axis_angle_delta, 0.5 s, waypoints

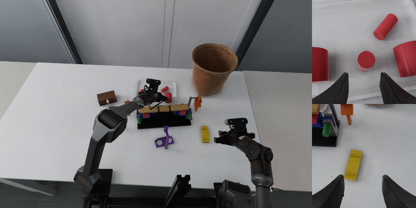R 228 -279 194, 66 12 -74, 19 -98 1, 48. L 499 55 70, 62 -10 -78, -17 -99 0, 40. Camera -141 24 937, 56 2 -83, 6 -100 2

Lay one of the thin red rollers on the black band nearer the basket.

right position: -0.1 0.1 0.2; rotation: 0.81 -0.58 0.08 0.4; gripper: 4.9
left position: 0.4 -0.2 0.3; rotation: -0.39 -0.92 0.03 1.0; gripper: 4.0
